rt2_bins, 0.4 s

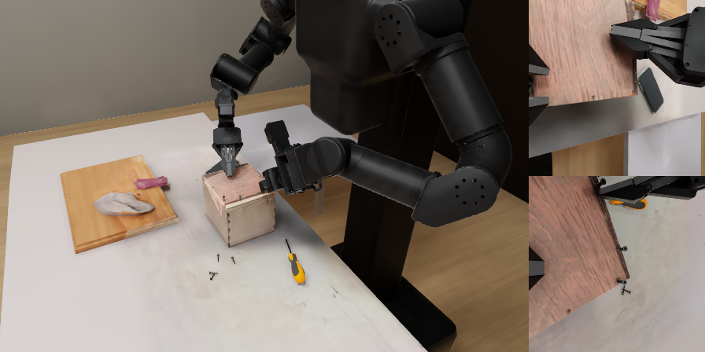R 238 -144 165, 23 61 -76, 93 -36 0, 0. L 176 -25 167, -3 -74 -67, -100 4 0, 20. Camera 597 752 749, -39 -75 -53, -89 47 0

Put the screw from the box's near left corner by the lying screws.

0 128 128 126 127 129 127 255 128 128 128 128 128 128 255
